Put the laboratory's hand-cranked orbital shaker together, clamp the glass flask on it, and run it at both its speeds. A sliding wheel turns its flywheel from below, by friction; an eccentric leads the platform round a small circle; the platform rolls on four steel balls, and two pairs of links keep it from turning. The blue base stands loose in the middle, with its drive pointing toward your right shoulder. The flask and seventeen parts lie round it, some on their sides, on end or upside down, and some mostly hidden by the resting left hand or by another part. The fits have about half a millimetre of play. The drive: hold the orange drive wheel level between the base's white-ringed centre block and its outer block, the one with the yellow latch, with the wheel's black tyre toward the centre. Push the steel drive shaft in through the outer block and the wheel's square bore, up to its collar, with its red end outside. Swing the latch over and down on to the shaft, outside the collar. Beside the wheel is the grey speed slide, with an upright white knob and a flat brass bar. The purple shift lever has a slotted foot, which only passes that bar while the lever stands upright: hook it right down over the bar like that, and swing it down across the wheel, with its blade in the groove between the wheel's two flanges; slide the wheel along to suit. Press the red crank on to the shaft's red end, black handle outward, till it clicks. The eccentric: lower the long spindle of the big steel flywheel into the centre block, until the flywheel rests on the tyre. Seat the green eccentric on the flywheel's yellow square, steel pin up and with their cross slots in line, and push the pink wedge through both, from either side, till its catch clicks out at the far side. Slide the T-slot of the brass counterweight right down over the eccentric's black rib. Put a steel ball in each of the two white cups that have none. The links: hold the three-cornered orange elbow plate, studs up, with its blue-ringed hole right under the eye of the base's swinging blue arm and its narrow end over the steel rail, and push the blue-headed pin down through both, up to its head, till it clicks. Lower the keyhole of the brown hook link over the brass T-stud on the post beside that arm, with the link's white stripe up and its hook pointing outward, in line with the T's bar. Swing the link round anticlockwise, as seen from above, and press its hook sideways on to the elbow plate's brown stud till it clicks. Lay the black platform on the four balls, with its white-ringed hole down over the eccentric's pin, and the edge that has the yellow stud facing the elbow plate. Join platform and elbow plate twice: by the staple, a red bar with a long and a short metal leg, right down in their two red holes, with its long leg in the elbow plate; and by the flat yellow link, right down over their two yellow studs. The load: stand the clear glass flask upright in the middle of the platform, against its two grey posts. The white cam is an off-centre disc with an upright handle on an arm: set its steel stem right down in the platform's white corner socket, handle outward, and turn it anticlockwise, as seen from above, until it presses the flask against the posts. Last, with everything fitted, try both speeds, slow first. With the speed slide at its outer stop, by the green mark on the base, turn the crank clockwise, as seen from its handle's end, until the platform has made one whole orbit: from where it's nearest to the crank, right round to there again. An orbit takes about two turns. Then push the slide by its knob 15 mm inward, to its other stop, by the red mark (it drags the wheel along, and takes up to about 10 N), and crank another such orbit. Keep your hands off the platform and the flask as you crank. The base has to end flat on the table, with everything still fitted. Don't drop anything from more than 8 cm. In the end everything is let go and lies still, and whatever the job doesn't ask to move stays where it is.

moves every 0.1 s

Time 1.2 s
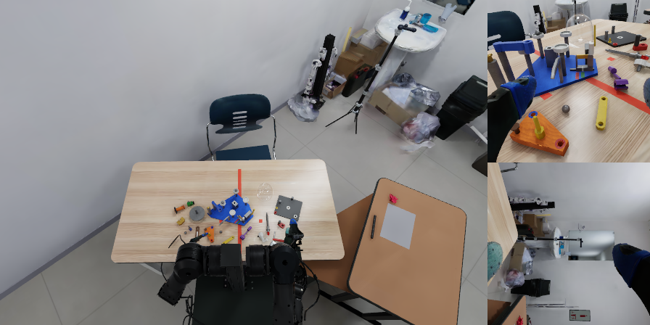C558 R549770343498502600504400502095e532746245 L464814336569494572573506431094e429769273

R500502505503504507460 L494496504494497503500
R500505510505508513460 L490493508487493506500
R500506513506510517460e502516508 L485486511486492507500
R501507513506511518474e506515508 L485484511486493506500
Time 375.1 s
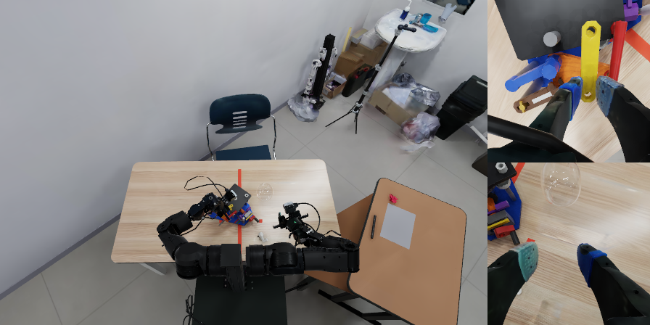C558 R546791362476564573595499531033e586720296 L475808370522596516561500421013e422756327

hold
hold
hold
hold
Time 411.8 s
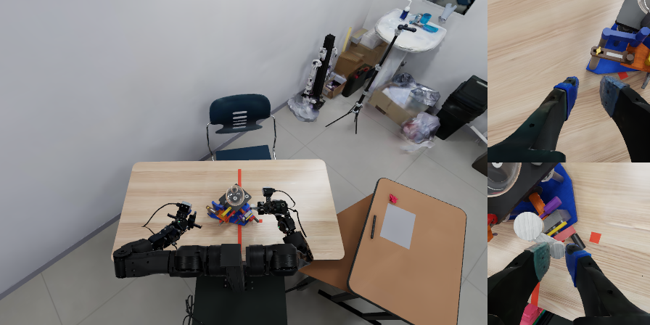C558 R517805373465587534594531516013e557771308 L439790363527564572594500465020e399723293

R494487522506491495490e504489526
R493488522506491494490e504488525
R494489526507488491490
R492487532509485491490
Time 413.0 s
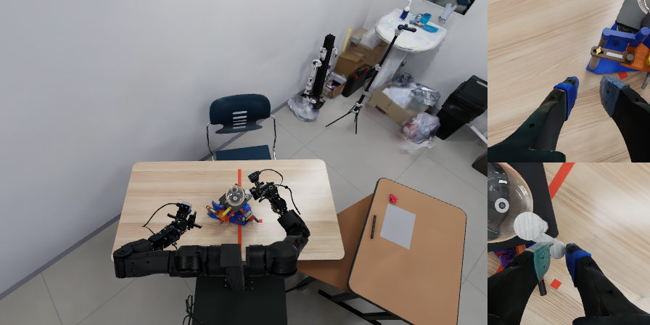C558 R512800394471586541584502554013e554763327 L439790363527564572594500465020e399723293

R500507502501498499490
R499507501501498498490
R498507501501498498490
R498505501
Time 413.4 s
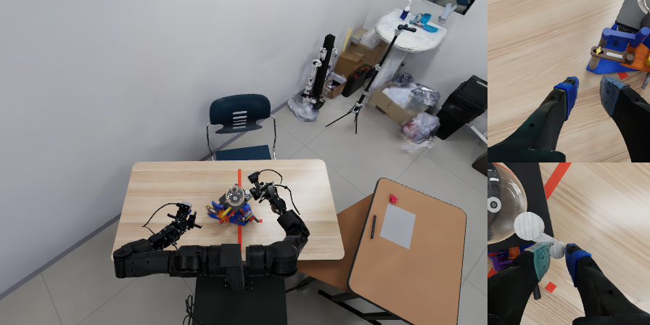C558 R512803395472586542583500555013e554763327 L439790363527564572594500465020e399723293

R498502500
hold
R498500500
R498500500
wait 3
R497501499
R496504499500500501490
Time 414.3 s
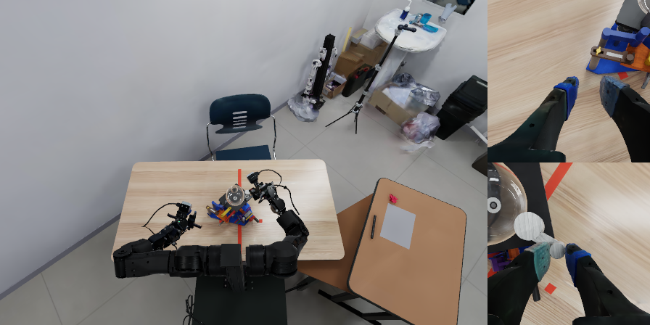C558 R511803395472586542583499556012e553763327 L439790363527564572594500465020e399723293

R497507499
R500509499
R501507498
R500506498
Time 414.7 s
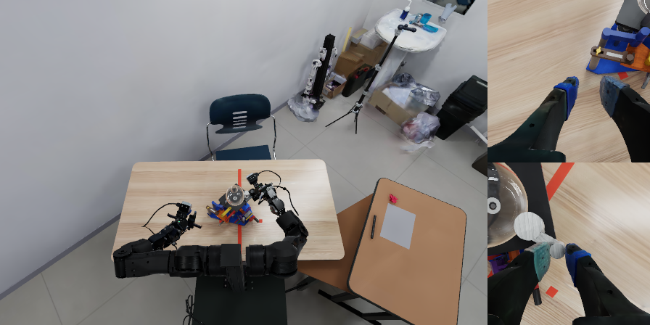C558 R511805395472586543583500556012e553764326 L439790363527564572594500465020e399723293

R500507499
R500506499
R500504499
R500502499
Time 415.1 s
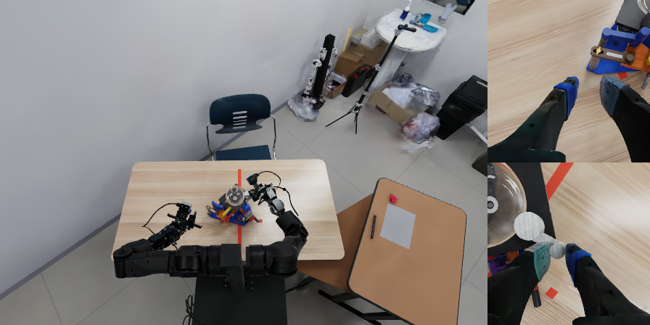C558 R511807395472586542583500556012e552764326 L439790363527564572594500465020e399723293

R500502499
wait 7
R499501500
hold
R500501500
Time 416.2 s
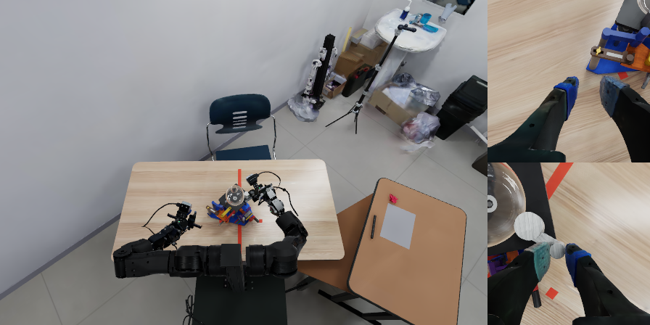C558 R511808395472586542583500556012e552764326 L439790363527564572594500465020e399723293

R500501500
hold
R500503500
R500505500
R500507500
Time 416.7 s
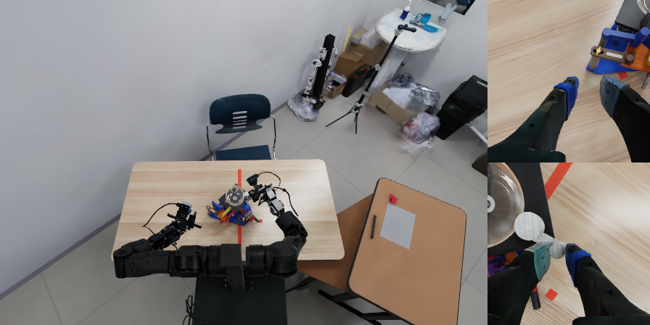C558 R511809395472586542583500555012e552764326 L439790363527564572594500465020e399723293

R500508500
R500505500
R500505499
R500506500
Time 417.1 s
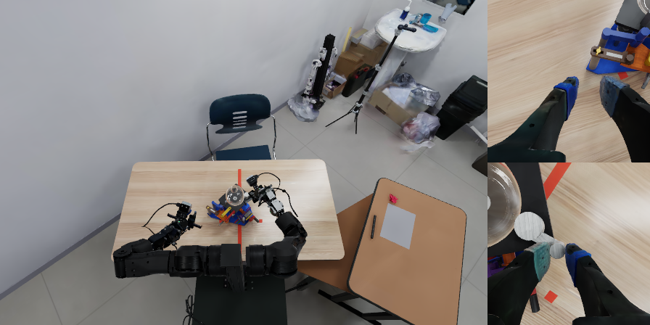C558 R511811395472586543583500555012e552765326 L439790363527564572594500465020e399723293

R500506500
R500503499
R500502498
R500502498
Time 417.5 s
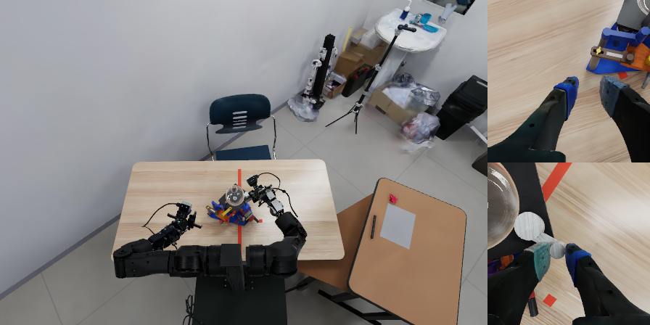C558 R511811396471585544583500555012e552765326 L439790363527564572594500465020e399723293

R500502498
R500502498
R500502498
R500502498
R500502498
R500501501499498500507
R501500503500496500500
R501498505500495500500
R502498504501497500500
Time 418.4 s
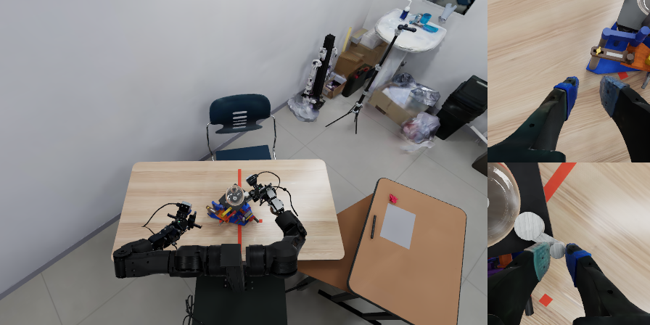C558 R510811396469586542580500560013e551764327 L439790363527564572594500465020e399723293

R500498506501496500500
R498499507501493500500
R498499508500492501500
R497499508501493501500
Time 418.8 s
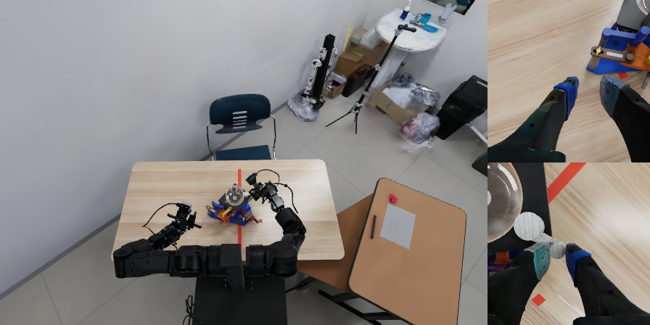C558 R510811398465586537573500569013e551762330 L439790363527564572594500465020e399723293

R497499508501493501500
R495498507501492501500
R495498508501492501500
R494498508502492501500
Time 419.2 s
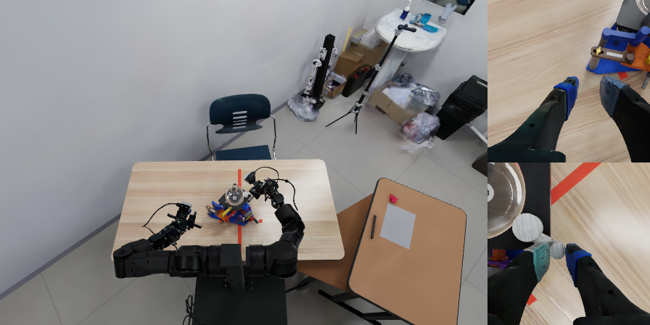C558 R509811399461586532564500577013e549760333 L439790363527564572594500465020e399723293

R493498508502493501500
R492498508501493502500
R493497506501496502500
R494497505
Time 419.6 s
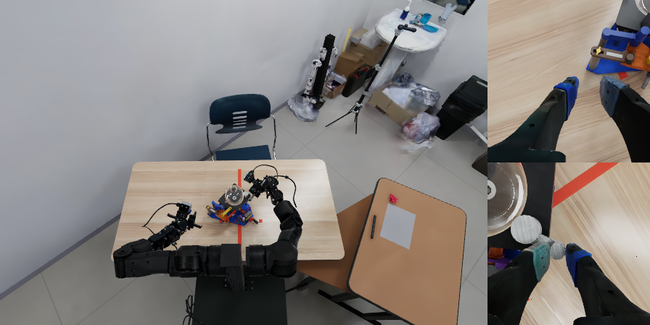C558 R508812401458586528557500582013e547758335 L439790363527564572594500465020e399723293

R495497504
R495497504502501502500
R495497504502501502500
R495497504502501502500
R495497504502501502500
R494497504502501502500
R497498502501501501514
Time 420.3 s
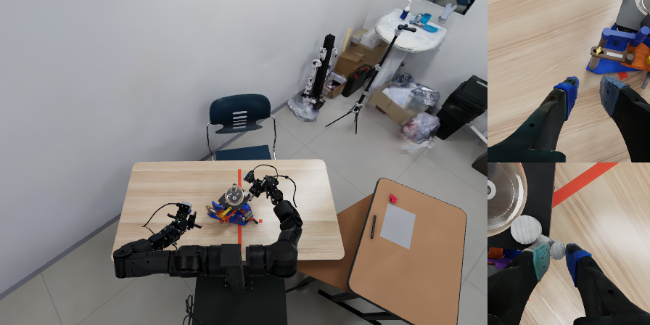C558 R508812401459586528557500582015e547758335 L439790363527564572594500465020e399723293

R500499501501501500513
R504500500500500500508
R505499501
R504499502
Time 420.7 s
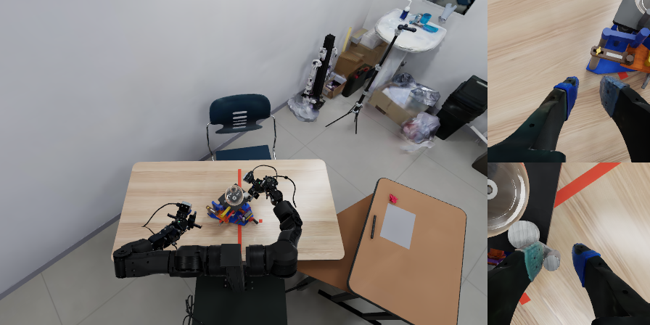C558 R508812400458587528556501583025e547758335 L439790363527564572594500465020e399723293

R504498503
R503498503e504495502
R503498503
R504498503
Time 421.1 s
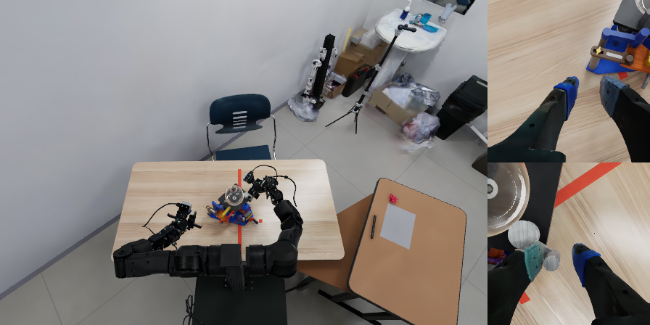C558 R508812400458587527556501583025e548757336 L439790363527564572594500465020e399723293

R503498502
R502499502
hold
hold
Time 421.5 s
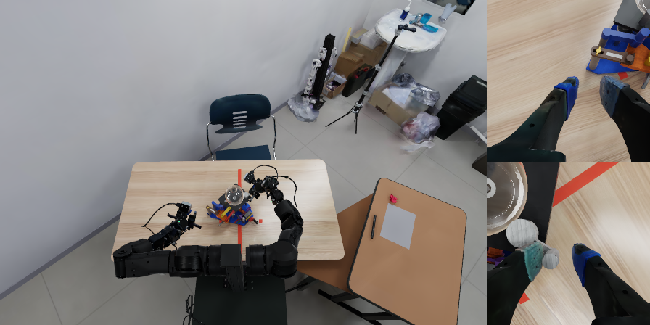C558 R508812400458587528556501583025e548757336 L439790363527564572594500465020e399723293

hold
hold
hold
R505489493499500500500
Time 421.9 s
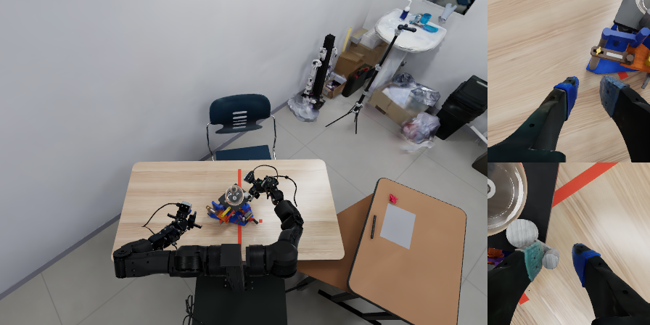C558 R509812400459587528557501582025e549757335 L439790363527564572594500465020e399723293

R509479485
R511481476503501504500
R510490469507503508500
R511498467507503508500
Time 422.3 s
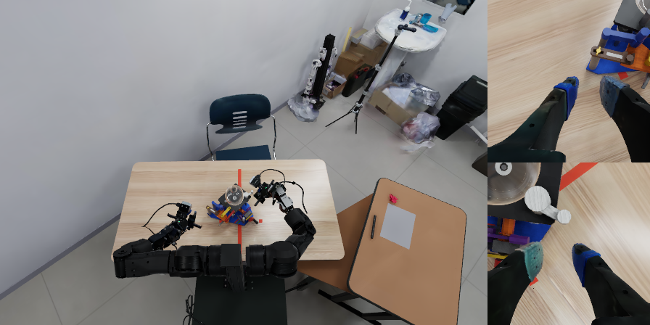C558 R515806391456583534560499580025e561759325 L439790363527564572594500465020e399723293

R508503467506502508511
R506508467506502508511
R509513465505502506507
R507516466505502505500
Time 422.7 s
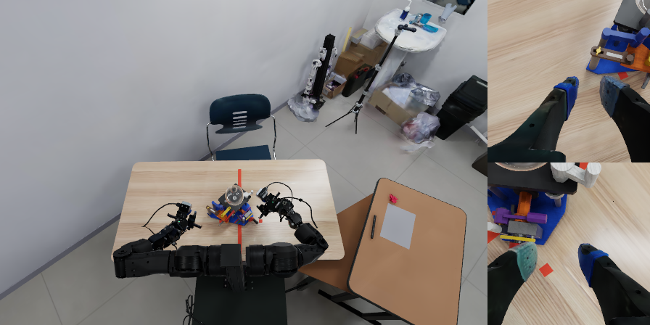C558 R519810379450575543564499577035e570759311 L439790363527564572594500465020e399723293

R505518468505503506500
R505521467504502506500
R503514478502501503500
R502515480502502504500
